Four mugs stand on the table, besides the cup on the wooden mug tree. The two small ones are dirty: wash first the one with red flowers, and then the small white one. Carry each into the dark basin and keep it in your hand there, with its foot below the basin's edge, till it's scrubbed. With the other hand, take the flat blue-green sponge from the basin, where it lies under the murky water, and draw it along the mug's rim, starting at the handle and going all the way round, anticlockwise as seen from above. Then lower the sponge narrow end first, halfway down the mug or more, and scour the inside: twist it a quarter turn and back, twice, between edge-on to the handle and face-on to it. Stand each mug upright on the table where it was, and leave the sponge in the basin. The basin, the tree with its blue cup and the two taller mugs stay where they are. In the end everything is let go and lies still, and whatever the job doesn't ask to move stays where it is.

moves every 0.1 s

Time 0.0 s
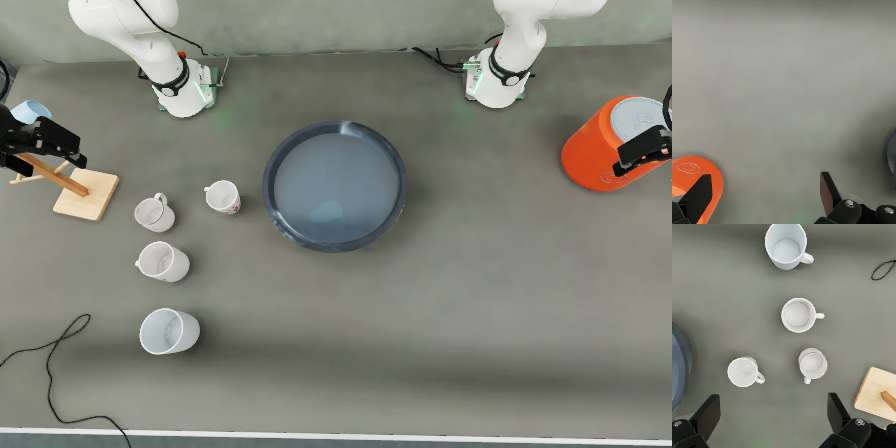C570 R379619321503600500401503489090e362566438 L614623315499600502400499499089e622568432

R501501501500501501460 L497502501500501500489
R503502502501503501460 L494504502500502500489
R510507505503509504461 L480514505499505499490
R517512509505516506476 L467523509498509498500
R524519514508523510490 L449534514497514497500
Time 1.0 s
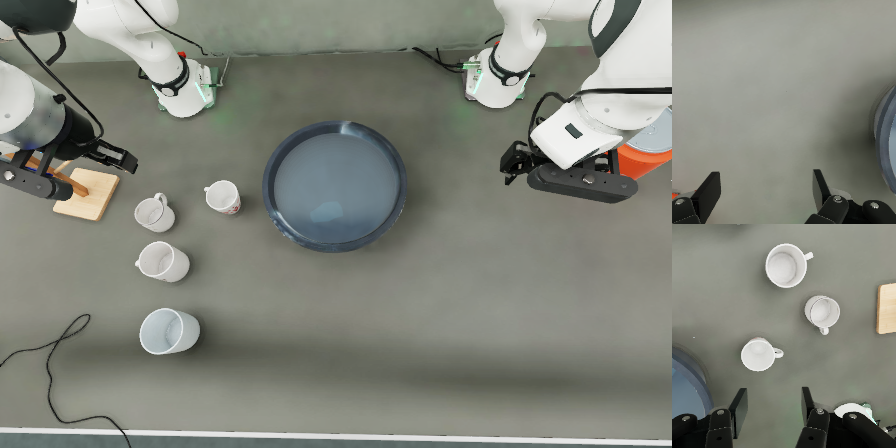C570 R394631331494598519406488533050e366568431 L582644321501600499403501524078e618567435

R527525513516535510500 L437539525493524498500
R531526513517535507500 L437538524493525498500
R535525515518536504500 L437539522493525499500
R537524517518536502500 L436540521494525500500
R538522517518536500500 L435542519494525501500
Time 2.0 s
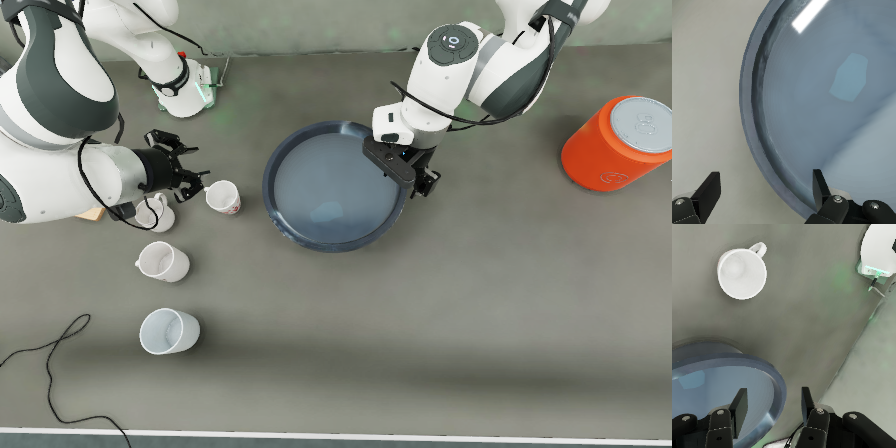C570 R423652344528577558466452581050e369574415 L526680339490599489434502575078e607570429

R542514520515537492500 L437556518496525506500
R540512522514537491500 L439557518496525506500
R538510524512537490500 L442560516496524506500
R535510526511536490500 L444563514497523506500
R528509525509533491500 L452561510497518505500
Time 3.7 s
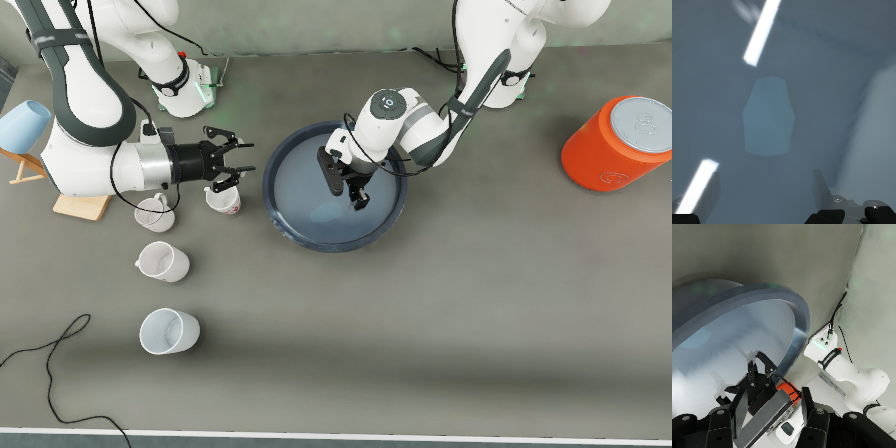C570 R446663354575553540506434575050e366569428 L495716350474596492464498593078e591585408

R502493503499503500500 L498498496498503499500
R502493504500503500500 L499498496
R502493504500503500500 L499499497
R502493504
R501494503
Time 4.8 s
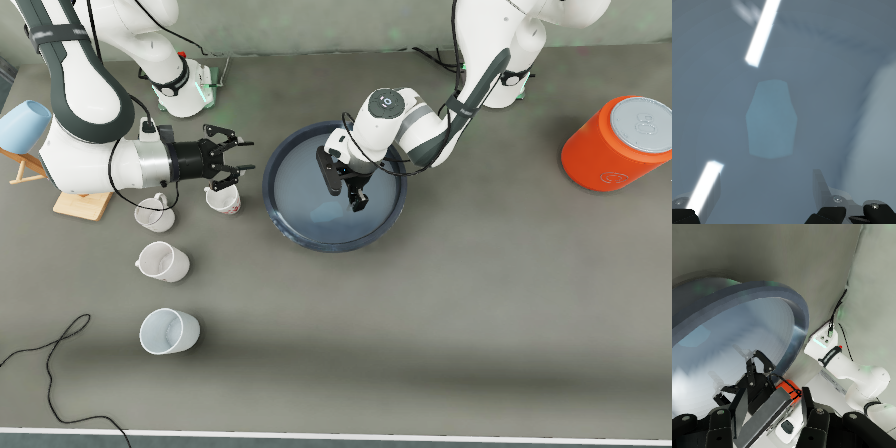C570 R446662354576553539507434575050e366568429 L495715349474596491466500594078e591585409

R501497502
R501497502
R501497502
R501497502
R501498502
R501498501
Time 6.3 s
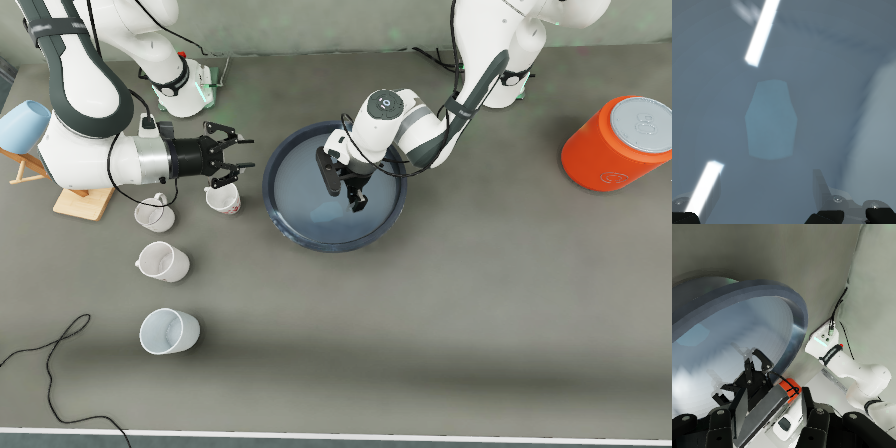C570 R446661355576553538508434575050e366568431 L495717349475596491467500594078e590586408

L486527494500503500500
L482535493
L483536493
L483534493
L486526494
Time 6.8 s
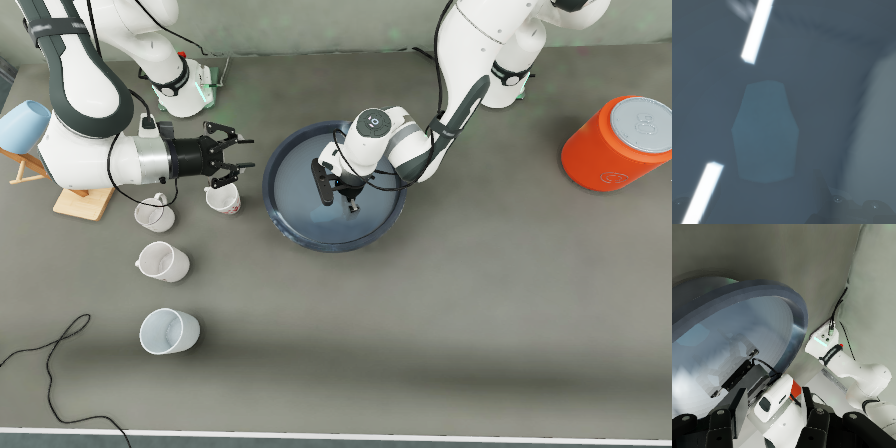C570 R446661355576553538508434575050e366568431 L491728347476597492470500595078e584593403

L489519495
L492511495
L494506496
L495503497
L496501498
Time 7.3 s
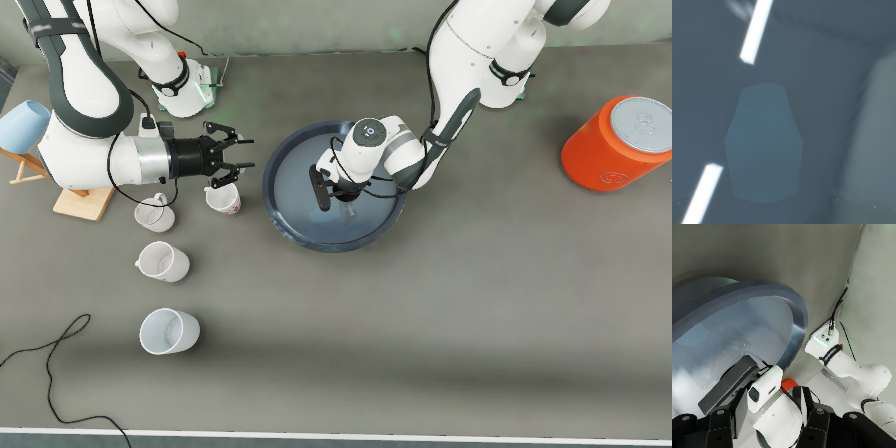C570 R446661355576553538508434575050e366568431 L489733347476597493471500596078e582597401

L496500498
L496499499
L496499499
L497499499
L497499499
L497499499
L497499499
L497499499
L498500499
hold
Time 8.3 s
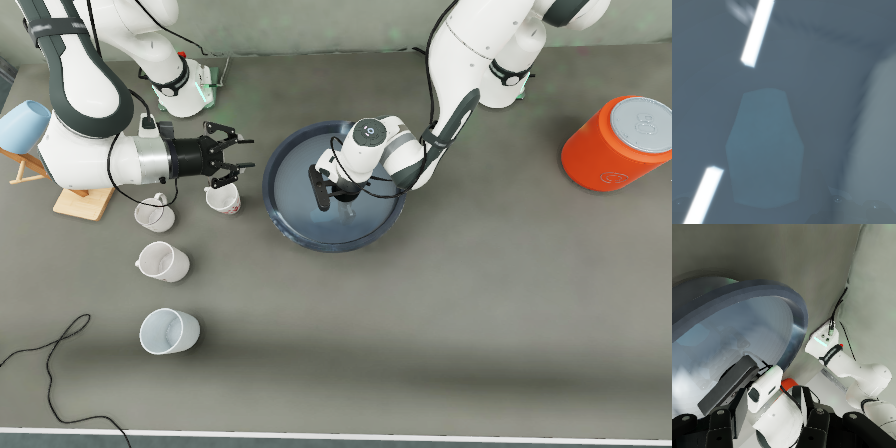C570 R446661355576553538508434575050e366568431 L488733346474596492471500596078e582597400

hold
hold
hold
hold
hold
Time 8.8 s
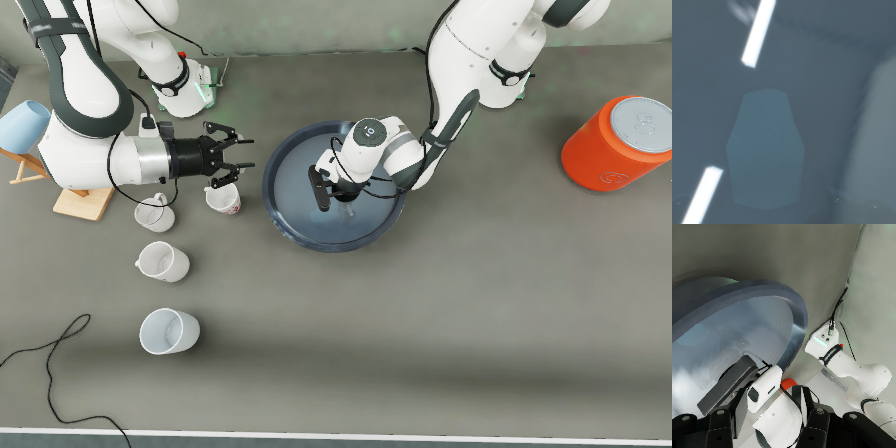C570 R446661355576553538508434575050e366568431 L488733346474596492470500595078e581598400

hold
L501499501
L501498501
L501497501500501500489
L501496501500501500489
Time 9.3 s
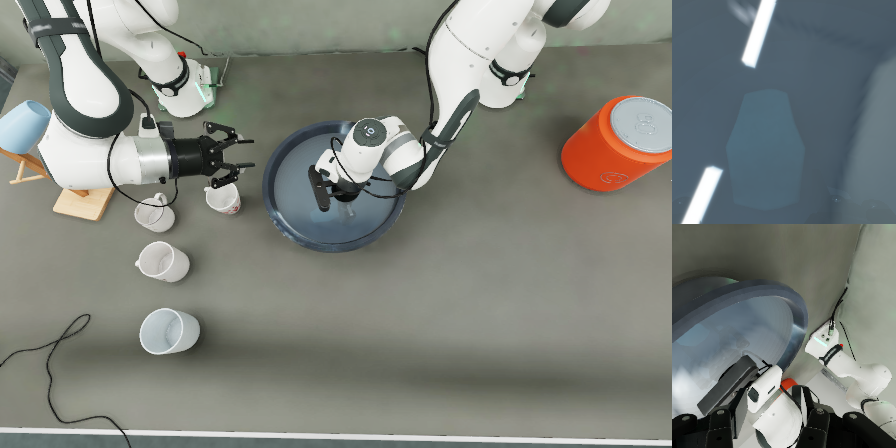C570 R446661355576553538508434575050e366568431 L488733346474596492469500595077e581598400

L501496501500501500483
L503495502501500500492
L504495502501501500486
L505497502501500499492
L505497502501500499493
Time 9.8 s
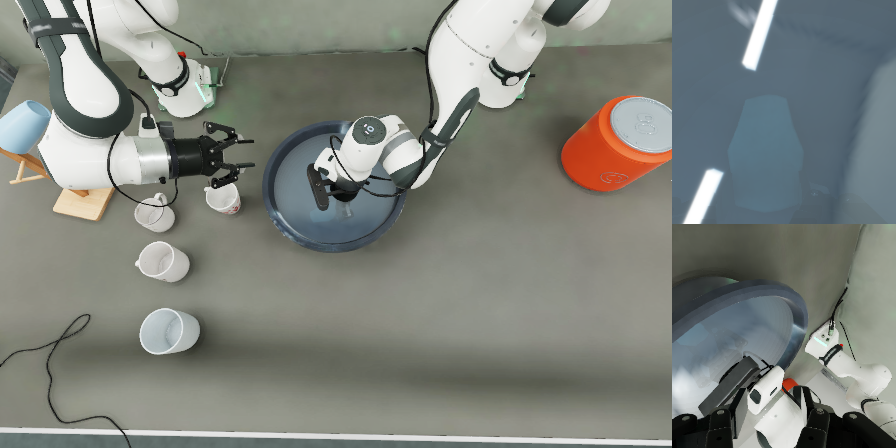C570 R446661355576553538508434575050e366568431 L487732346473596491470500595054e582597401

L506498502
L506498502
L506498502
L506498502
L506498502
L506498502
L505498502
L504498503501501500460
L503498503501501500460
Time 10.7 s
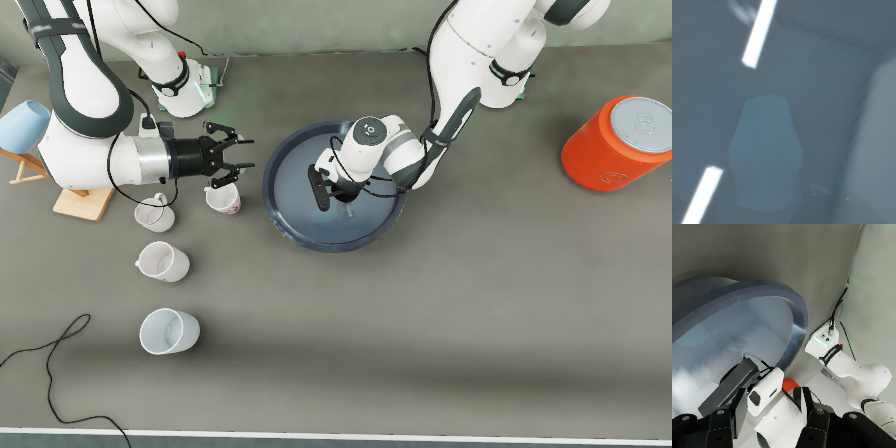C570 R446661355576553538508434575050e366568431 L488731346474596491469500595054e582597401

L502499503500501500460
L501499503
L501498503
L501498503
L501498503
L501498503
L501498503
L500498503
L500499502
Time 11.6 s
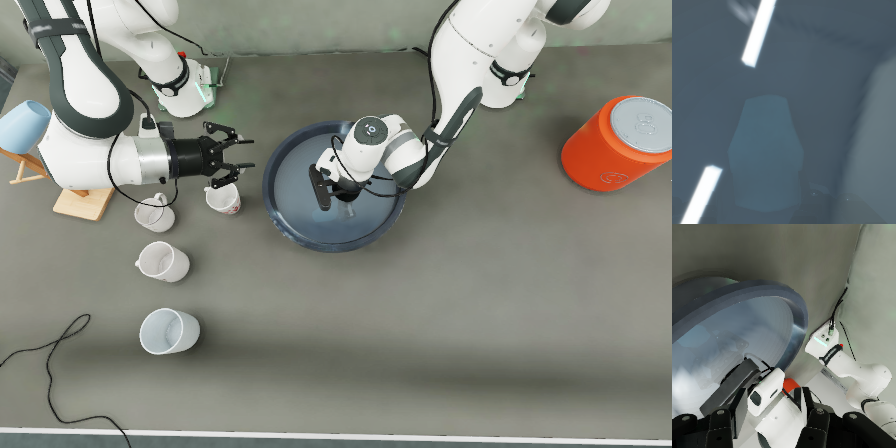C570 R446661355576553538508434575050e366568431 L489731346474596492469500595054e582597401

L499499501
L498499501
L498499500
L498499500
L498499500
L498499500
L498499500
L497499500
L497499500
L497499500
L497499500
L497499500
L497499500
L498499500
L498499499
L498499499
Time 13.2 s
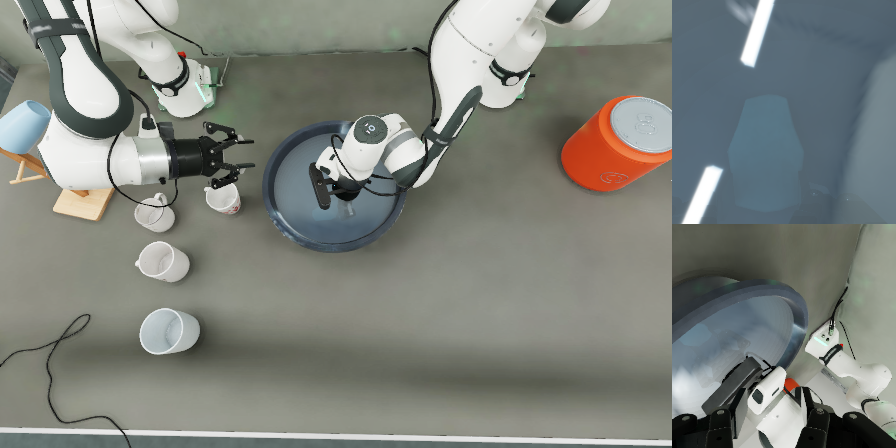C570 R446661354576553538508434575050e366568431 L489731347474596492470500595054e582596401

L499499498
L499499498
L499499498
L499499498
L499499498
L499499498
L499499498
hold
L500498499
L500497499
L500487499499502499490
L500478500498503498490
L501464501494510494490
L503453503490515489490
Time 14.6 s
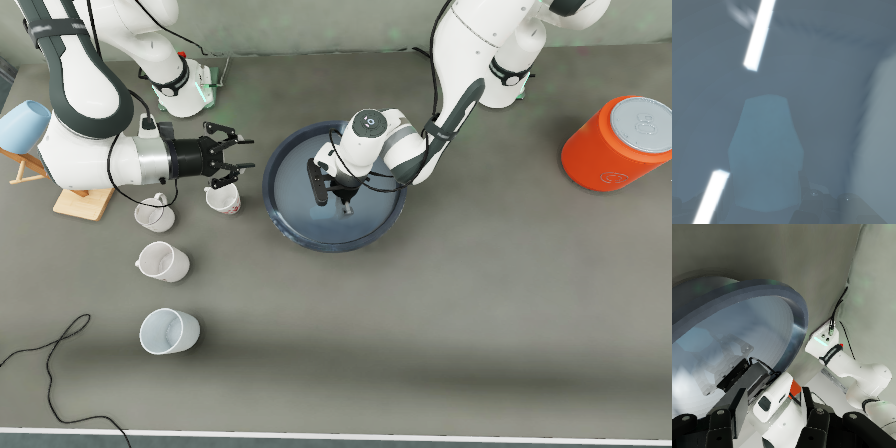C570 R446661354576553538508434575050e366568431 L488725346475596490475504597054e583593404

L505446505485521486490
L506442506482524484490
R502501501 L506443507479525484490
R503502501 L507446509478525485490
R509506504 L506450512478525487490
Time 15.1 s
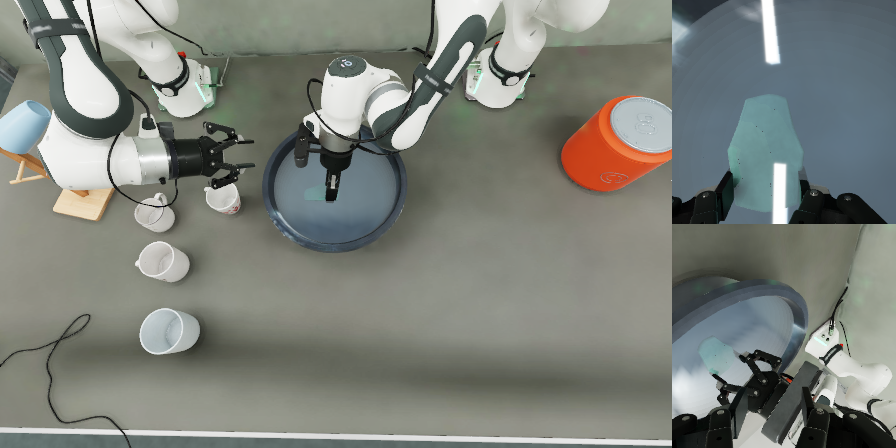C570 R446661354576553538508434575050e366568431 L486705348484595474505527596054e585584415

R515510507 L505453515477525488490
R523516511 L503455518477525490490
R528521514 L501456520477525491490
R531525516 L498457522477524494490
R530527517 L495458522477523496490
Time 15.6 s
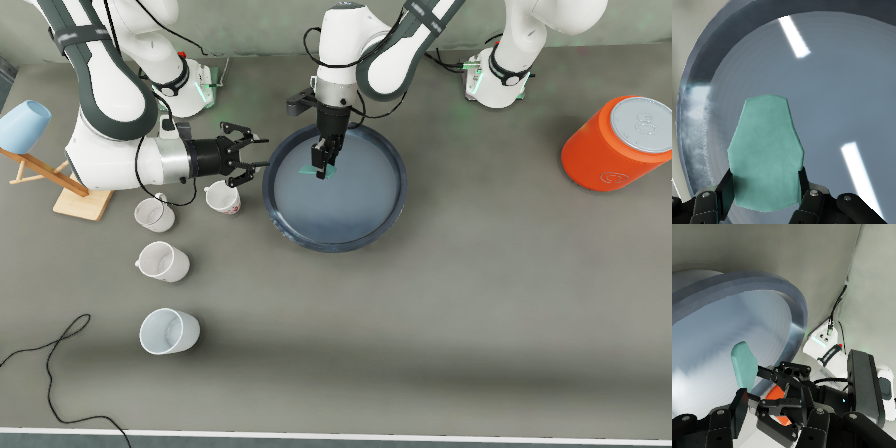C570 R455665358576552539507433574050e368569429 L484686355481584450543553573054e591575428

R526525516 L495463520480520499490
R523522515 L495468517482518500490
R515516511 L497478511488512501490
R509512508 L499486506492507501490
R504508505 L500493502496503502490
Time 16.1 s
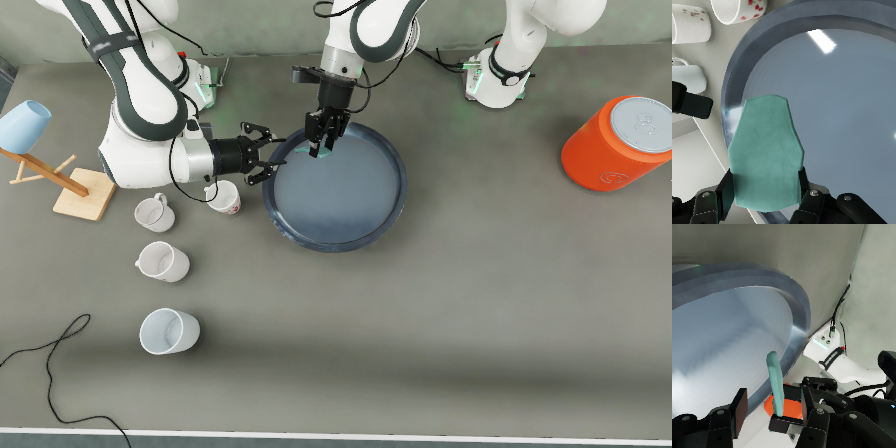C570 R462671362576552540507433574050e370570427 L482676360471574440557564552054e597572434

R501506503 L500497500
R500505503
R500505503
R500504504
R500503504
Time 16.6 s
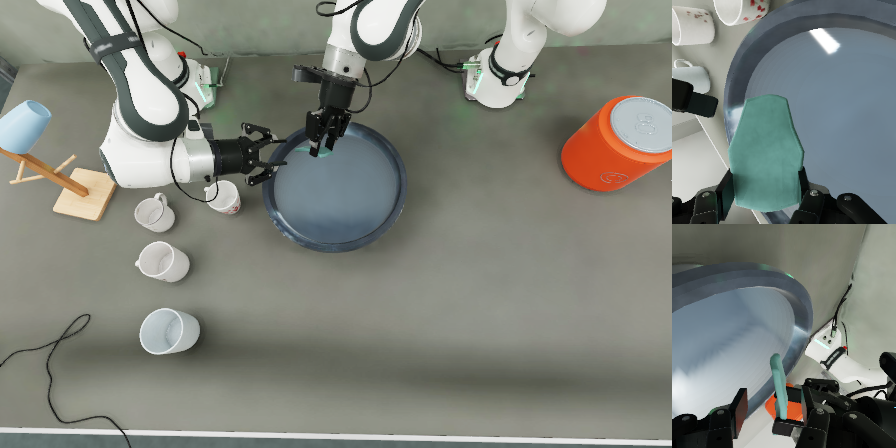C570 R462672362576552539507433574050e370570427 L482676360470573439556565551054e597571434

R500503503
R500502504
R500500503
R499499502
R499498502
R499498502
R499498502
R499498502
R499498502
R499498502
R499498502
R498498502
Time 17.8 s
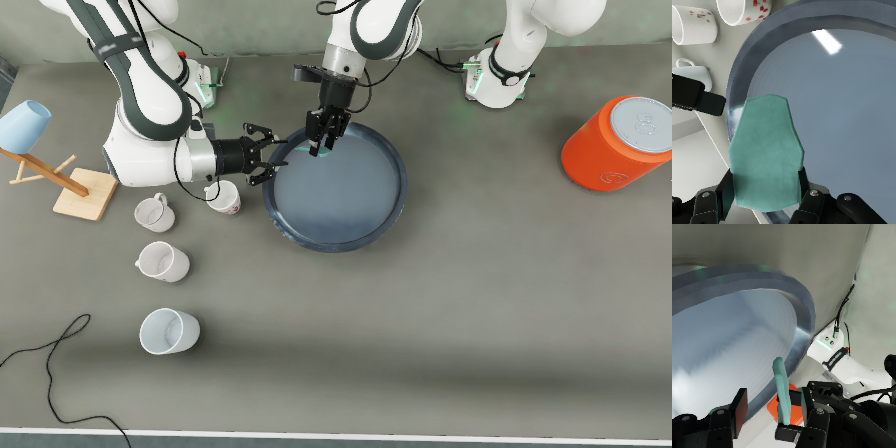C570 R462673362576553538508434575050e371570427 L482676360469573439555566551054e597571434

R498497501
R499498501
hold
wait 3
R502500501
R504502502499500500500
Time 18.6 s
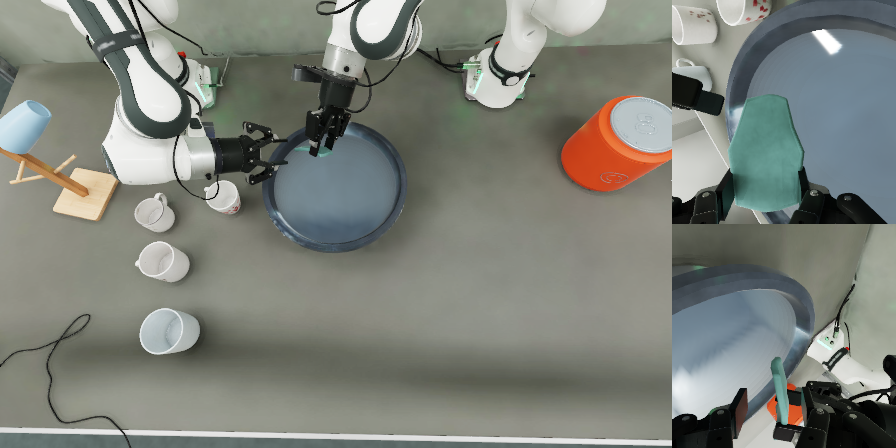C570 R462672362576553538508434575050e370569428 L482676360469573439555566551054e597571434

R513506505498498500500
R520510509498497500500
R526514511498496500500
R529517511498496500500
R527518507498496500500
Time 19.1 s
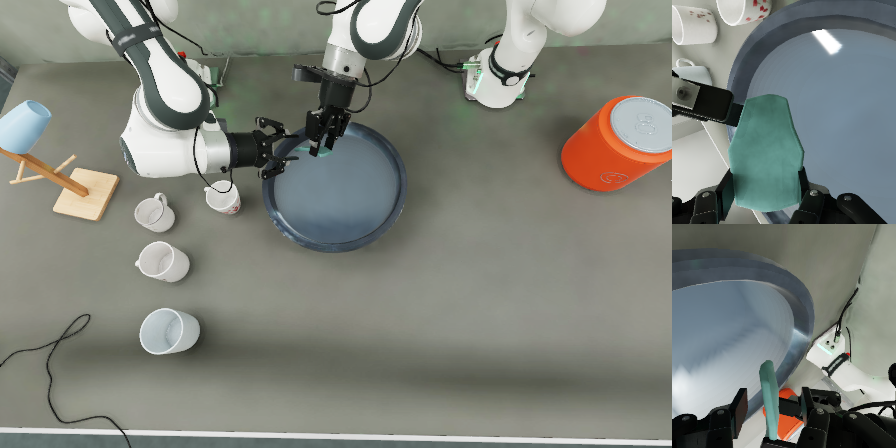C570 R469675367575555538506437578050e372569428 L482676360469573439555566551054e597571434

R524518504499496500500
R517515500
R513511496
R510508493
R509505491
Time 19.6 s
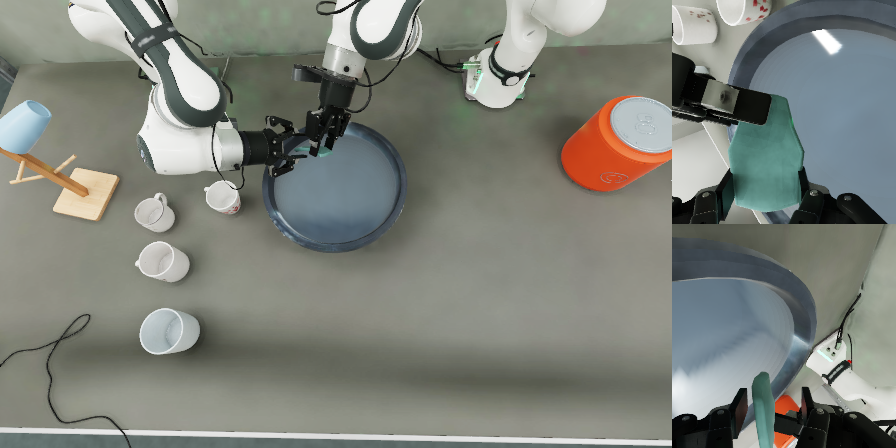C570 R473678370573556539505439579050e374570427 L482676360469573439555566551054e597571434

R508505491501499499460
R508504491501499499460
R508504491501499499460
R508504492501499499467
R509502496502498498482
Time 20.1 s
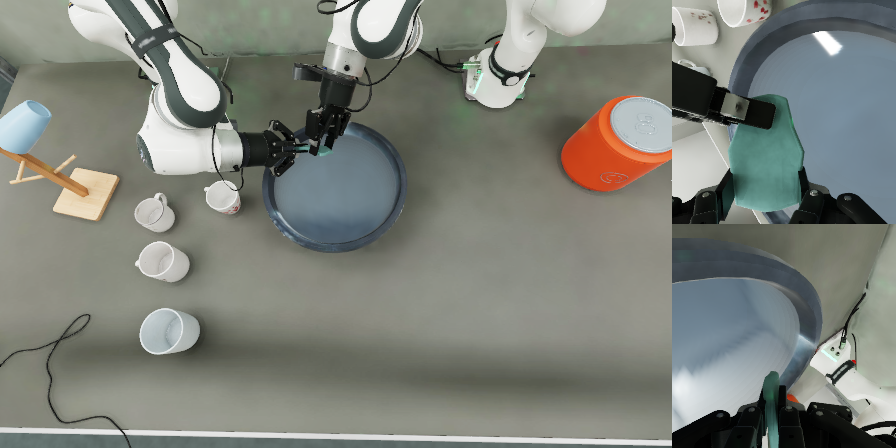C570 R473679368573557537506440579012e374570427 L482675361469573439555566551054e598571435

R509501496502498498489 L500502498
R509501496502498498489 L500502498
R509501496502498498489 L500502498
R509501496502498498490 L500502498
R509501496503498498490 L500502498
R509501497503498498490 L500502499
R508501497503499499490
R506500498 L497500500500500499525
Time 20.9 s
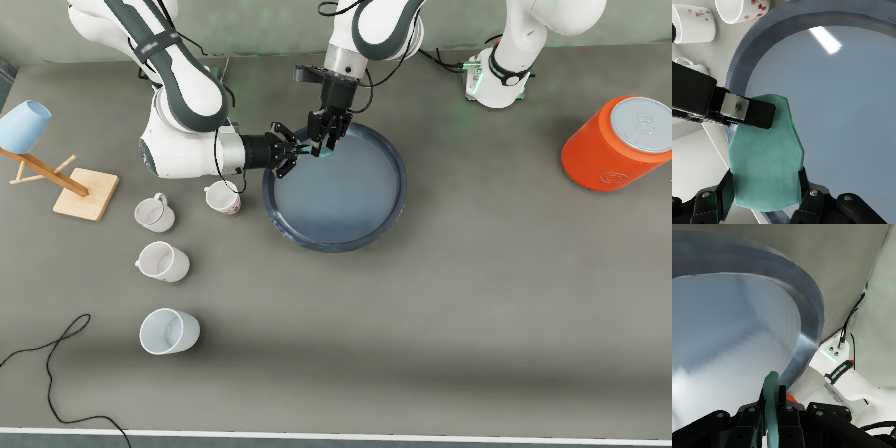C570 R474679368573556538505439579012e375571426 L483676360470573439555566551054e598571435

R505499498 L496499500500500500525
R505498499 L496499501500500500525
R504499499 L496499501500500500518
R503499498 L496499501500500500505
R502500498 L496499501
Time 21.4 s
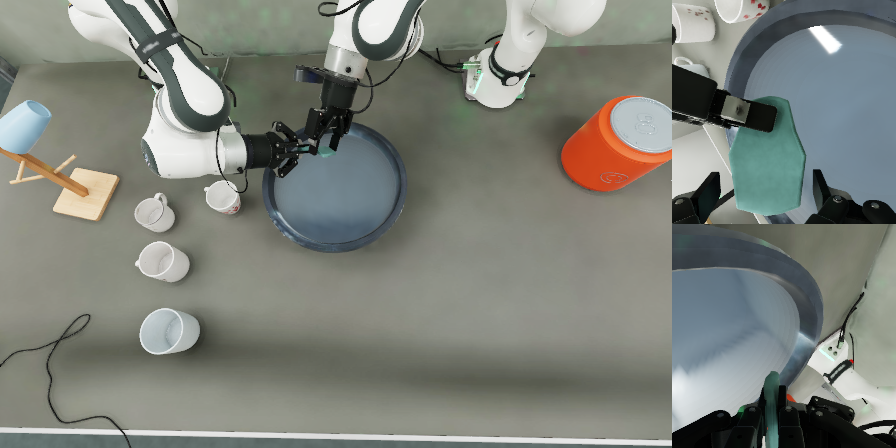C570 R475679368573556539504439579011e375571425 L483676360470573439555566551079e598571435

R502500497 L496499501
R501500498 L496499500
R501500498 L496499500
R501500498 L497499499
R501500498 L498500499
R501500498 L498500499
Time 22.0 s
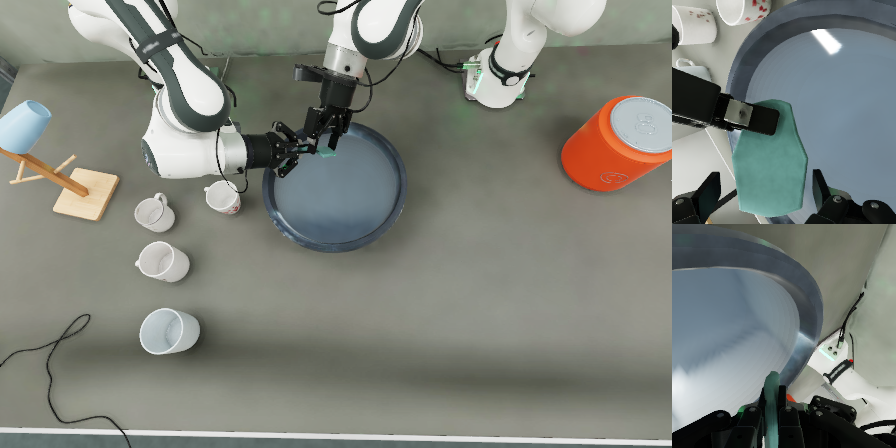C570 R475679368573556539504439579011e375571425 L482676361469573439555566551078e598571435

R501500497 L499498501
R501500497 L500497502
R499501496500498499490 L503489509500501498500
R498502496498496497490 L506481515499502497500
R496503495493490492490 L508475522497507493500
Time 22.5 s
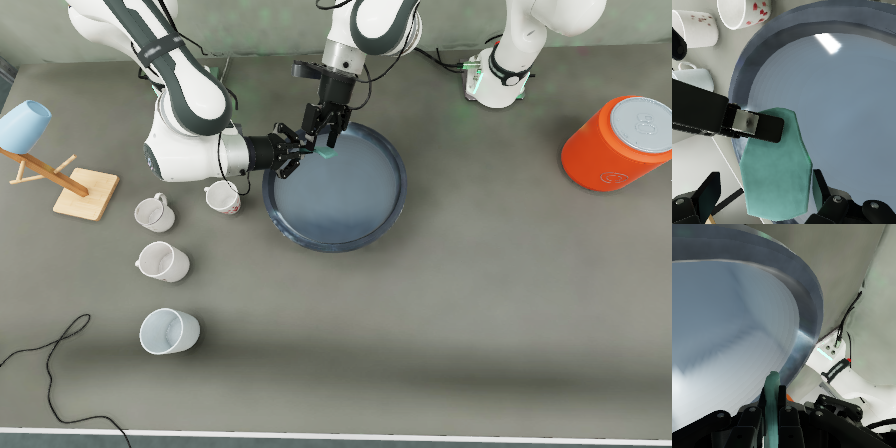C570 R476679368574554540501439579011e375572423 L481673362469573439557566549078e598571436

R495505494488484487490 L511471528496512489500
R493507493483479483490 L511476530494518484500
R493508492480475481490 L511481529492521480500
R493508493479473480490 L508489524491524478471
R493508495478471480490 L504495521491525476471
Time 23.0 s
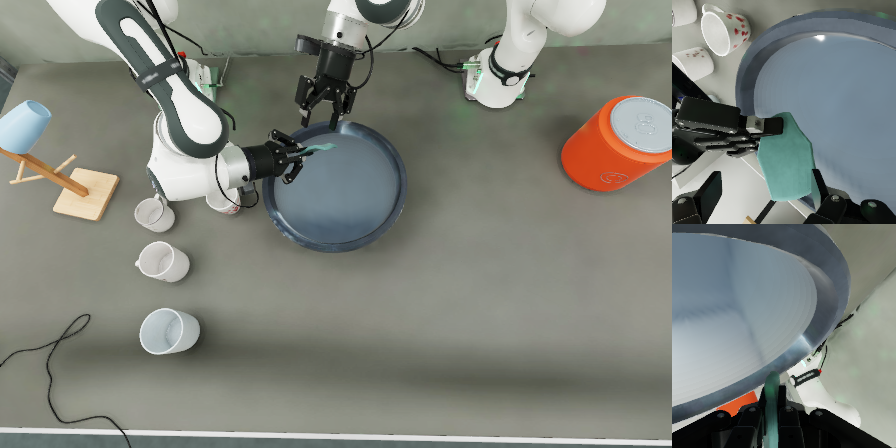C570 R476680367574547548469460586011e376575416 L481665370468572438579556524068e604568441

R492507496477471480490 L501500517491526475473
R492507496477471480490 L499503515490527475489
R492506497477471481490 L497504514490527474500
R492506497478471481490 L495504513490528474500
R493505498478472481490 L493504512490528474500
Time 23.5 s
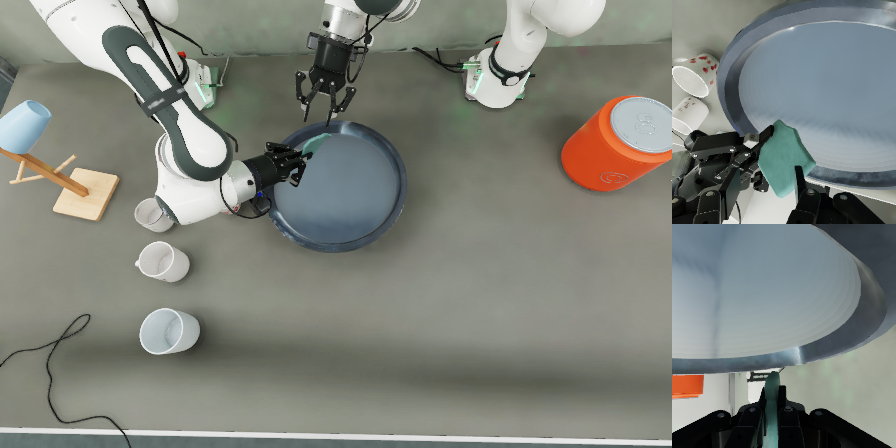C570 R475681366568542560435497576011e378581408 L480665375469572438595528485049e604568442

R493505498479473482490 L491504510490528474500
R493504499480475483490 L490505509490528474500
R493504500482476485490 L489506508490528474500
R493503500485480488490 L487512502491526476500
R493503499488484491490 L485518497492524478500
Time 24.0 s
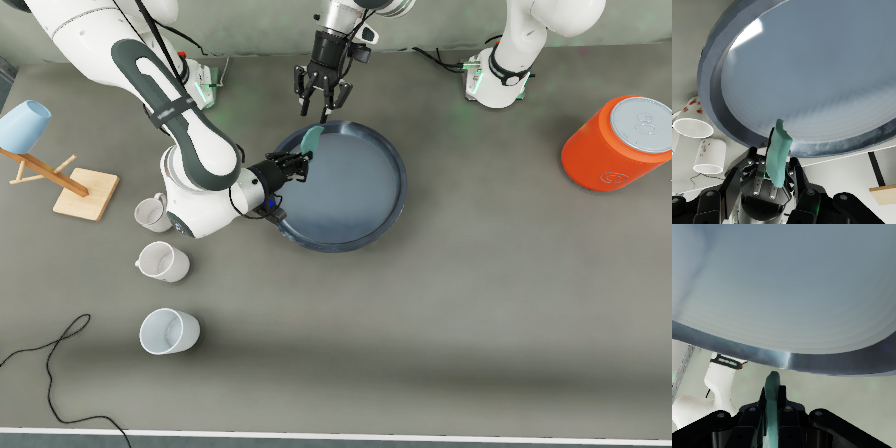C570 R475681365561543567421526555011e379585403 L478665377469571437586494450049e603568442

R493503499492489495490 L483526489496517484500
R492503500495492497490 L482531483498511489500
R491503500496494499490 L483527482499506494500
R491503501497495500490 L484522484500504497500
R491503501497496501490 L487515489500503499500
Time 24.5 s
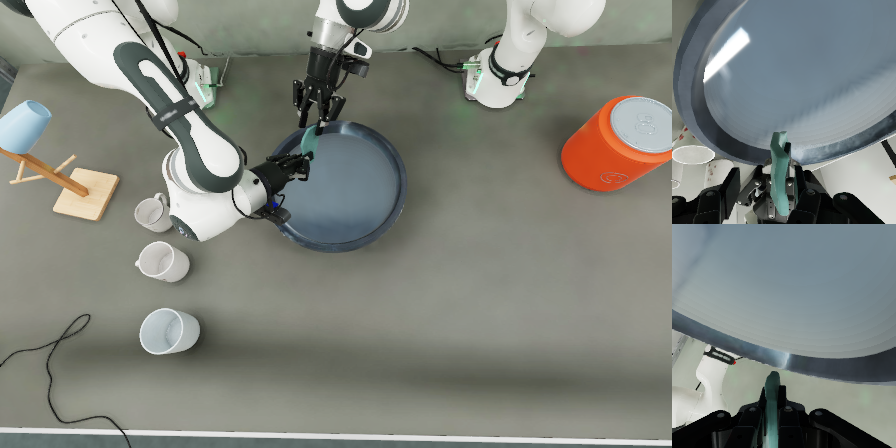C570 R475681365559543568419532550011e380586402 L476672374471573438579482442049e598570438

R491503501498496501490 L489508492
R491503501498496501490 L491505495
R491503501498496501490 L492504496
R491503501498496501490 L493504496
R491504501497496501490 L493505496
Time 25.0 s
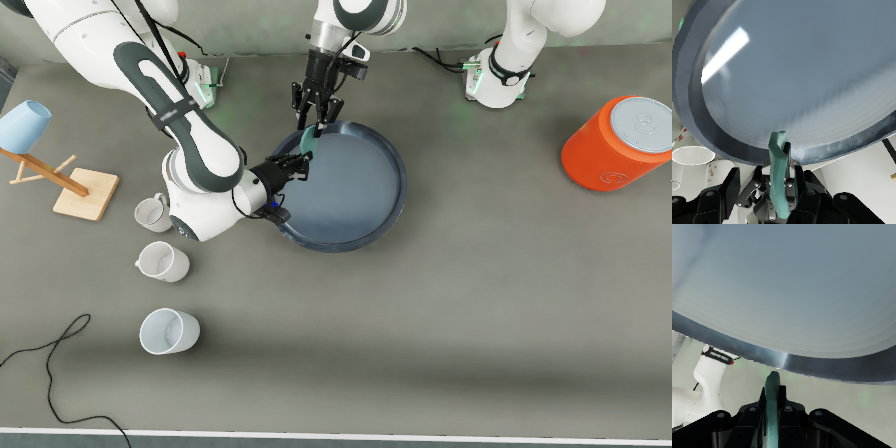C570 R475682365558544569419532549011e379586402 L475672373471573438579481441049e597571438

R493503500498497501490 L493505496
R496502500 L493505496
R497501500 L493505496
R498501500 L493505496
R498501500 L494505496
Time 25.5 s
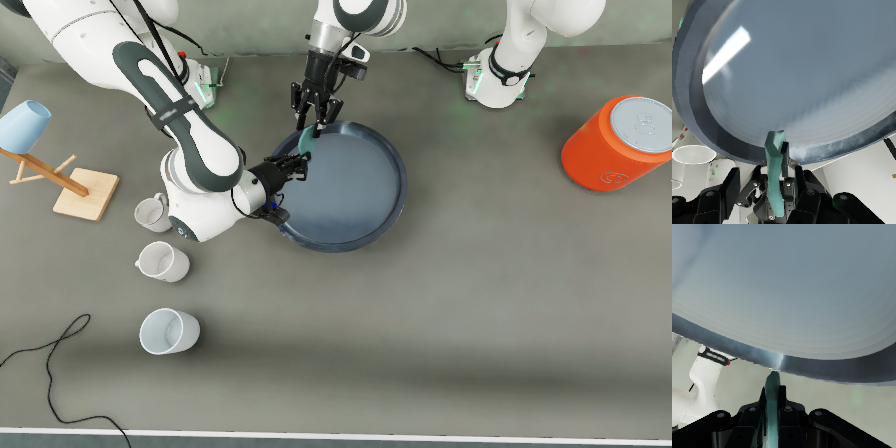C570 R474682365557544569418532547011e379586401 L474672373470573438578482441049e596571437

R498501500 L495505497
R498501500 L497504499
R498501501 L498502500
R498501500
L500498501
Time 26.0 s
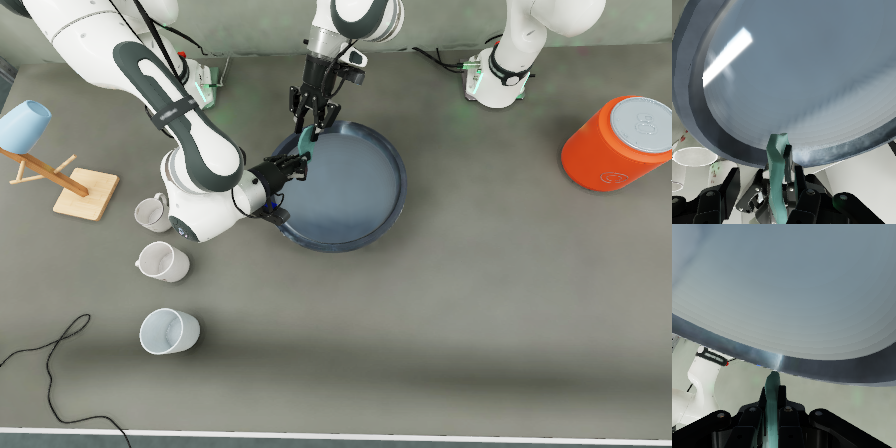C570 R474682365557545569418532547011e379586401 L473674372469573439578483440049e595572436

L501497501
L501497501
L502498501
L502498501
L502498501
L502498501
L502498501
L502498501
L502498501
L502498501500500499460
L502498501500500499460
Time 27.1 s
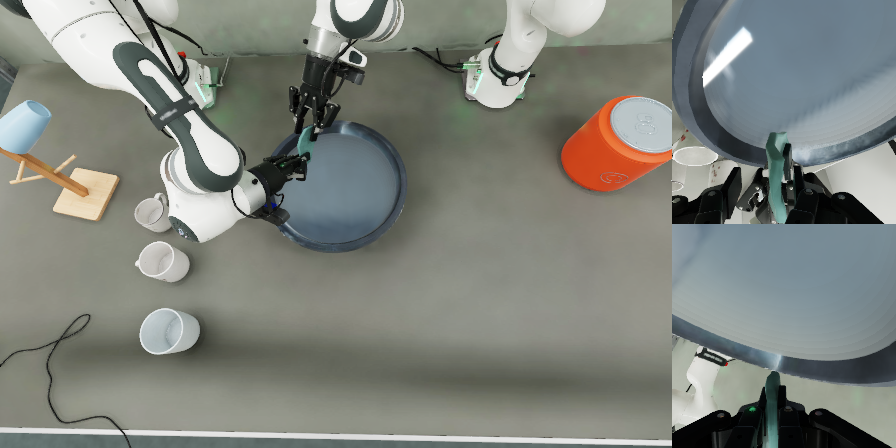C570 R473682365556545569417532546011e379586401 L473674372469573439578482440039e595572436

L502498501500500500460
L502499501500499500468
R504498499 L501498504501500500483
R504498500 L501499504500500500491
R504499500 L501499504500500500491
R504499500 L501499504500500500491
R504499500 L501499504
R504499500 L501499504
R504499500 L502499504
R504499500 L502499504
R504499499 L502499503
R504499499 L502499503
R504499499 L502499503
R504499499 L502499503
R504499499 L502499503
R504499499 L502499503
R504499499 L502499503
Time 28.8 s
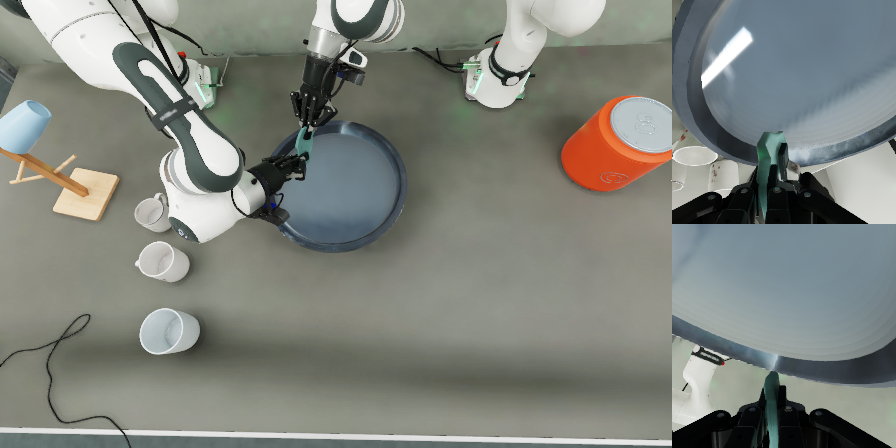C570 R472682366555545570417532545011e379586401 L473674371469573439578482440008e595572436

R504499499 L502499503
R503499499 L502499503
R502499499 L501499503
L500499502
L500499502
L500499502
R501500499500501500540 L500499502
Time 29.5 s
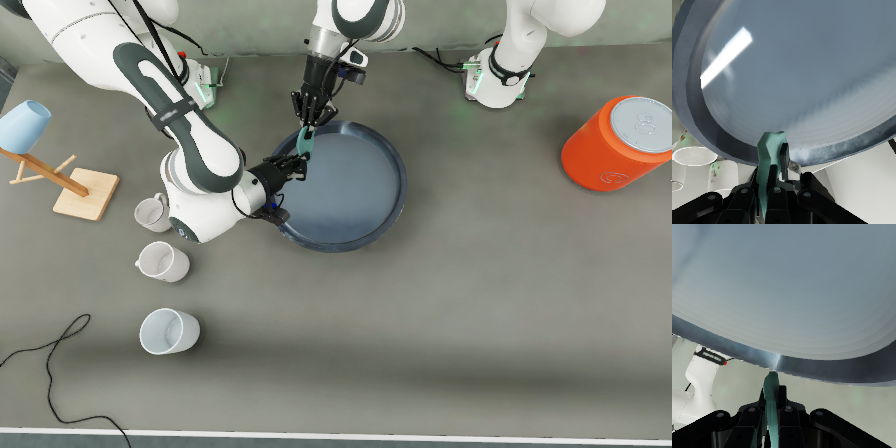C570 R473682365556545570417532546011e379586401 L473674372469573439578482440008e595572436

R501500499500500500540 L500499502
R501500499499500500540 L500499502
R497501501498498500540
R494503501498497500528
R493503501498497500516 L502499498
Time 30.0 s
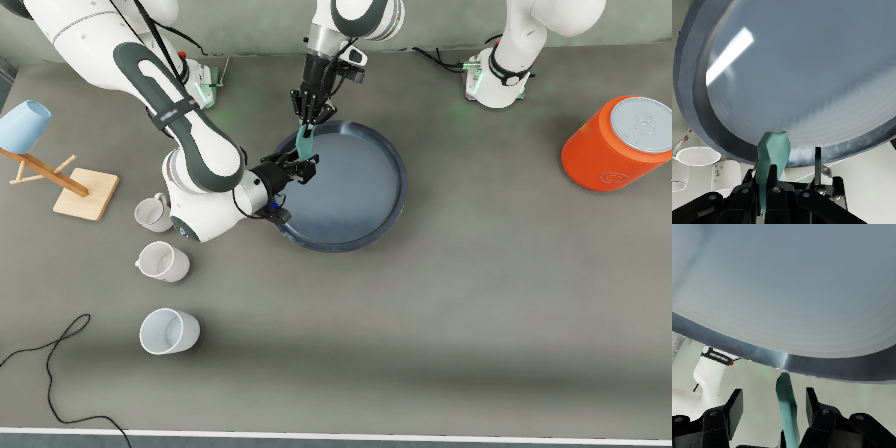C570 R475681365558544569419531549059e379586401 L473674373469573439577482439007e595572436

R492503501498497500500 L502499498
R492503501497497499500 L502499498
R492503501497497499500 L502499498
R492504502497496500500 L502499498
R491504502497496500500 L502499498
R491504502497496500500 L502499498
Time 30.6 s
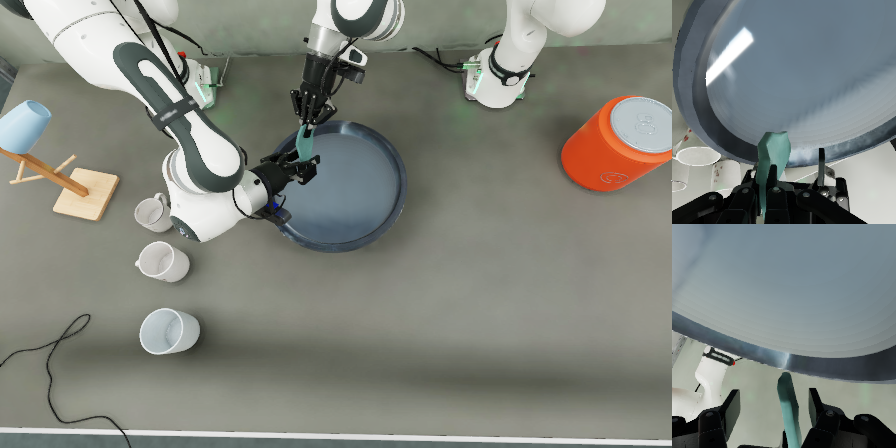C570 R476681365558543569419531550061e379586401 L473674373469573439577482439007e595572436

R491504502497496500500 L502499498
R491504502497496500500 L502500499
R489503500497496500500
R488501498497496500500
R480496489497496500500
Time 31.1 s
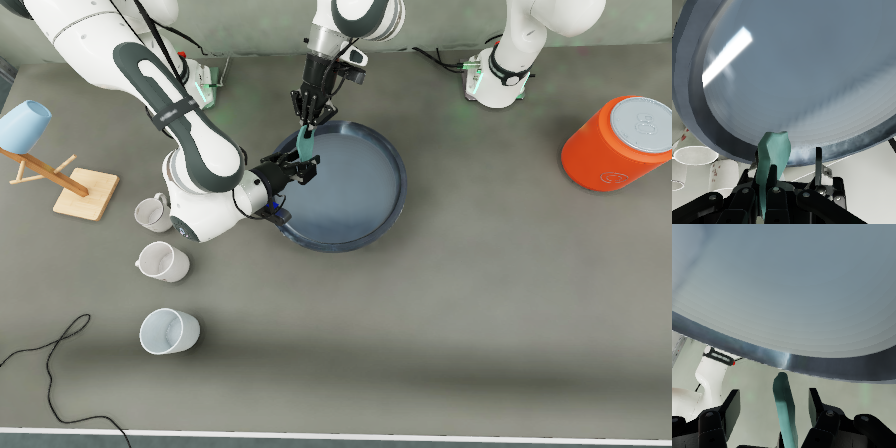C570 R476681364559543568419531550061e379586401 L473673372469573439578482439007e595572436

R472490480498497500500
R456485472500500502500
R444483467503502504500
R434489473507509508500 L501500501500500499493
R430495482510515512500 L502500501500500498493
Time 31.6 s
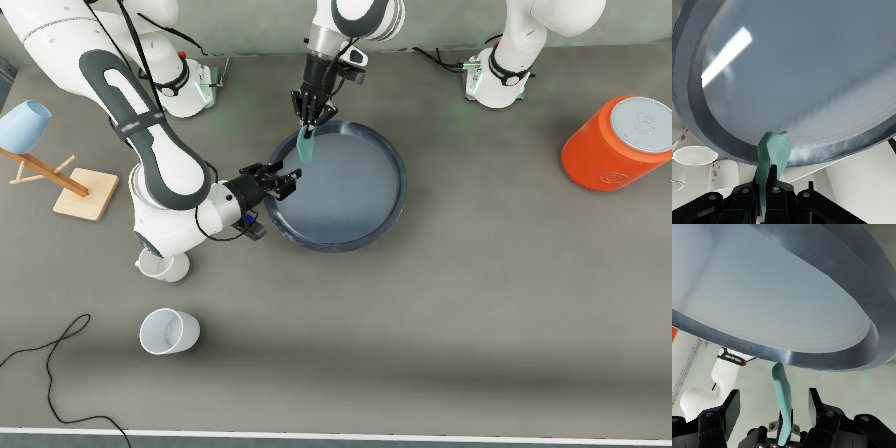C570 R465677354562543566422529555061e375586400 L473673372469573439578482440007e595572436

R429503496511521515500 L505497501499503493493
R431507509511524516500 L508494502497506489493
R435510518509528516500 L513490502495509484493
R438512522507530517500 L515488502494511480493
R440514524505532517500 L518487503492513478493
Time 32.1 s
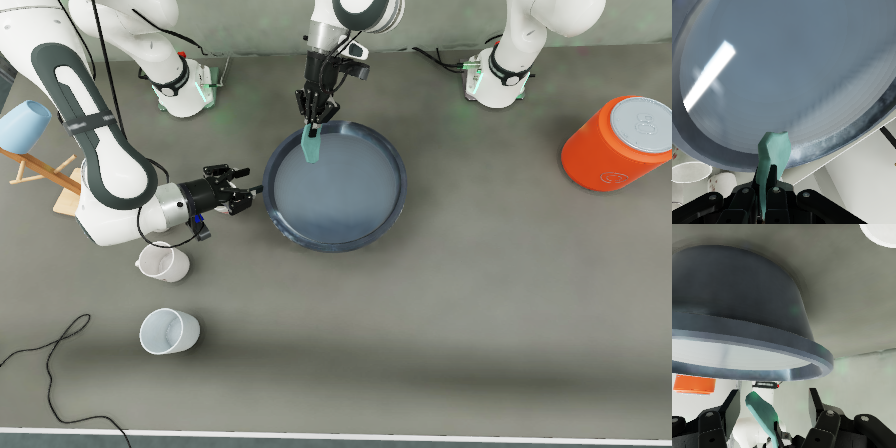C570 R441683349573548549443504582061e367578409 L477671371476574436569467436007e597571438

R441514526503532517500 L519487503491514477493
R441515526501533517500 L519487503490515476493
R441515526500533516500 L520487503490515476493
R441516525499534516500 L520487503489515476493
R441516525498534515500 L520486504488515476493
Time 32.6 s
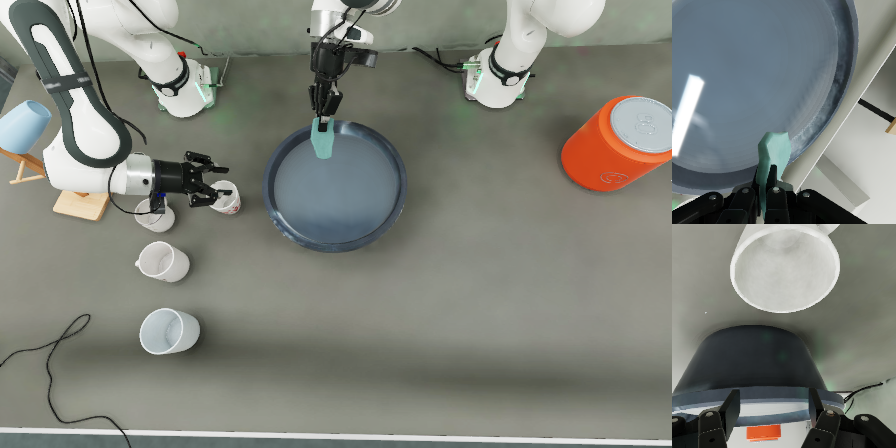C570 R421691352575563518482493598061e363569429 L484666371487570430544441433007e600569441

R442517525498535514500 L519485504487515476493
R442517525497535513500 L518483504485516477493
R444519525497534512500 L517482502483517478493
R445520524497533511500 L516482501482517479493
R452521522497528509500 L515483501483516481493
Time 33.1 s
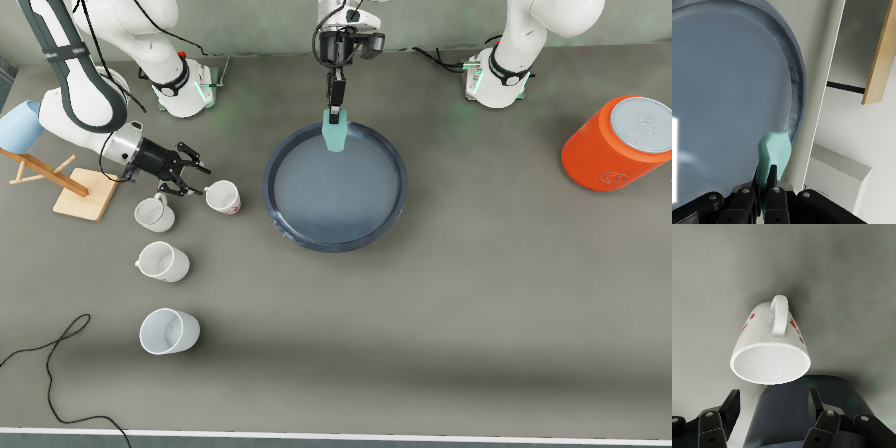C570 R401701356564575484529496596061e361565446 L492661372492559420515421440007e603568445

R460521520498523507500 L513484501484514483493
R473515516497514505500 L509488501488511487493
R483510512497507504500 L505490500492509491493
R492503509497501502500 L500493500495507494493
R497499507497498502500 L498494498496505496493
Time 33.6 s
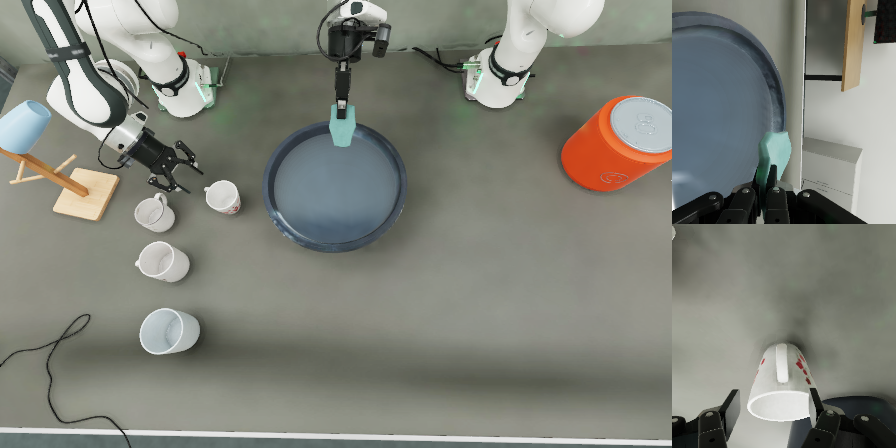C570 R392707359556578473548497588061e362565449 L496658373492552415500415448007e606567447

R499498506496497501500 L496495498497504497493
R499498506496497501500 L496496498497504498493
R499498507496497501500 L495496499497504498493
R499498507497497502500 L495496499497504498493
R499498507497497502500 L495496499498504498493
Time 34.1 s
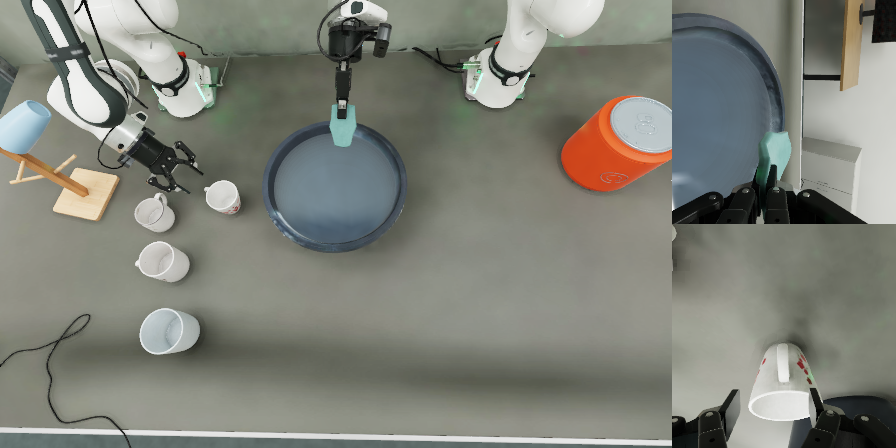C570 R392707359556578472548497588061e362565449 L496658373492552415500414448007e606567447

R499498507497496501500 L495496499498504498493
R500498507497496501500 L495496499498504498493
R500498507497496501500 L495496499498504498493
R500498507497496501500 L495496499498504498493
R500498507497496501500 L496497499498503499493
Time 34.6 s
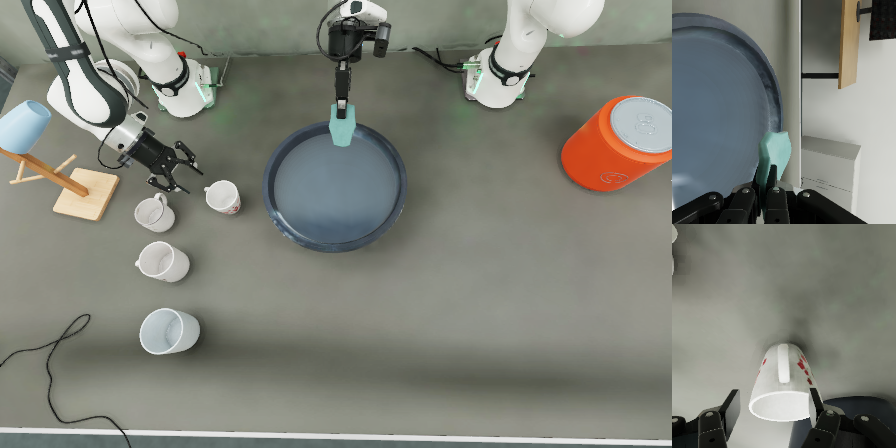C570 R392707359556578472548497588061e362565449 L495658373491551414498414449007e606567447

R500498507497496501500 L496498500
R500497507497497501500 L498499500
R500496506
R500495504
R500495502
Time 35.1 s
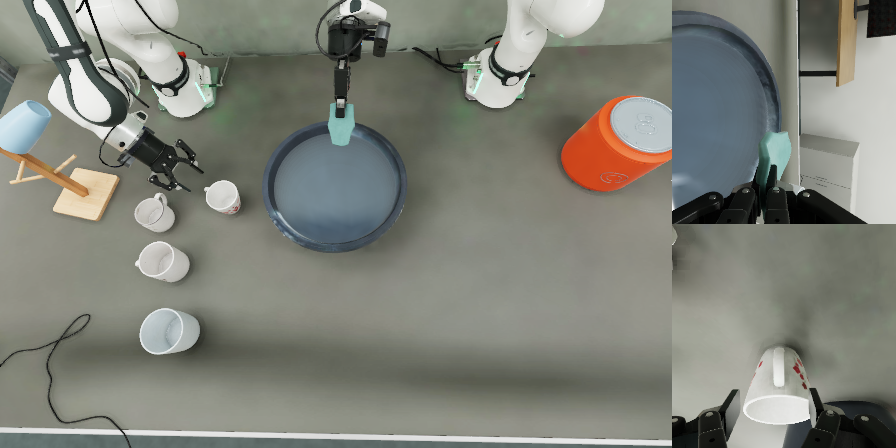C570 R392708360556578472545499589061e362565450 L495657373490550414497413450007e606567448

R500495501
R500496501
R500496501
R500496501
R500496501
R500496501
